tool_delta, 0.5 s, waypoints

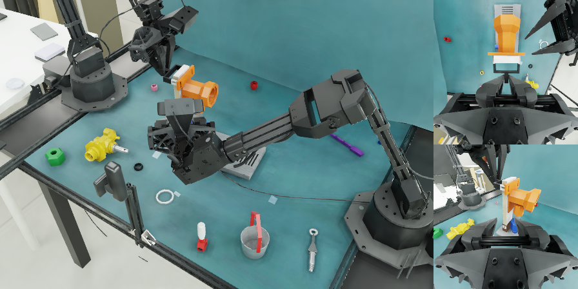R -88 632 763, -12 16 98, 99 -1 12, 47. L -133 566 876, 20 98 -8, -43 1 -90, 9. Camera 796, 0 69 73, 100 0 0

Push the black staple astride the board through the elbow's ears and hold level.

R500500500500500500501 L519500505500500500491
